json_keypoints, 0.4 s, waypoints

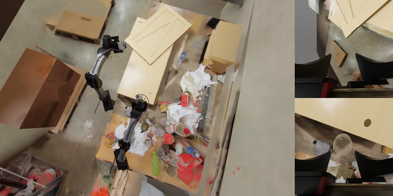R 319 121 101, 12 43 -89, 96 -29 -1, 86. L 305 754 256, 63 54 -55, -3 -69 -72, 87. Camera 362 9 1239, 5 16 -99, 95 -31 0
{"right": {"points": [303.9, 69.4, 208.0, 267.8, 136.3, 101.0, 369.6, 105.6, 100.3]}, "left": {"points": [228.9, 688.9, 322.2, 303.5, 717.3, 217.9, 306.6, 791.4, 295.0]}}

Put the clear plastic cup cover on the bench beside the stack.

{"right": {"points": [277.6, 47.0, 296.2, 246.4, 131.2, 200.2, 349.0, 100.9, 199.9]}, "left": {"points": [229.0, 688.9, 322.1, 303.6, 717.4, 217.8, 306.6, 791.4, 295.0]}}
